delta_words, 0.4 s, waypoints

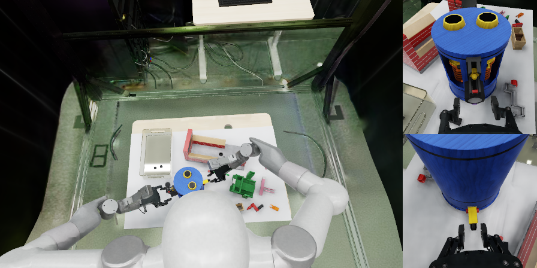R 28 1159 321, -65 71 -28, -39 0 92, 25. L -184 1113 232, 80 50 34, 39 0 -92, 50. Camera 1229, -2 90 43, 100 2 0

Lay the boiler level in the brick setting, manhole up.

R up 2 away 1 tipaway 0 open 1 L right 28 down 17 away 13 tipaway 0 open 1
